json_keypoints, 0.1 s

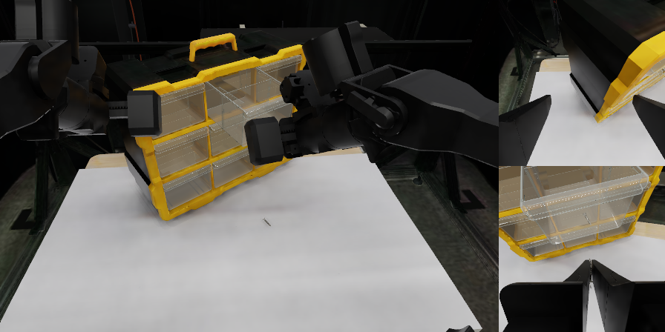R 324 -57 242, 72 30 -62, 31 -95 -10, 1. L 351 225 272, 77 0 -64, -1 -100 -1, 85. Camera -106 40 538, 78 -7 -62, -8 -100 0
{"right": {"points": [237.6, -92.8, 316.0, 321.2, -46.9, 242.5, 327.6, -66.3, 240.5]}, "left": {"points": [259.0, 224.5, 349.4, 350.8, 172.1, 271.8, 351.3, 277.5, 272.9]}}

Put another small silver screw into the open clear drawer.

{"right": {"points": [232.7, -100.7, 397.4, 333.9, -54.3, 351.3, 339.6, -73.4, 349.0]}, "left": {"points": [259.0, 224.5, 349.4, 350.7, 172.0, 271.9, 351.3, 277.5, 273.0]}}
